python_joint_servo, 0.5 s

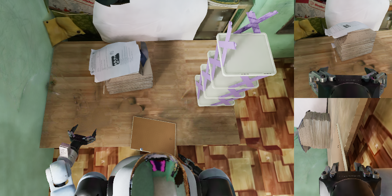R joints -87 60 7 50 83 -14 -66, 160 -212 11, 68 68 -25, -18 -18 -97, 45. L joints 111 -78 -72 -135 -18 33 40, 301 336 340, 79 -21 -58, -25 -97 1, 103. Camera 63 30 1455, 34 -2 -94, -2 -100 1
right.servo_j([-1.512, 1.045, 0.120, 0.871, 1.443, -0.250, -1.144])
right.gripper.move(0.045)
left.servo_j([1.929, -1.361, -1.257, -2.356, -0.313, 0.584, 0.689])
left.gripper.move(0.103)

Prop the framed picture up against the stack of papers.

right.servo_j([-1.336, 1.181, 0.063, 0.661, 1.400, -0.222, -1.278])
right.gripper.move(0.026)
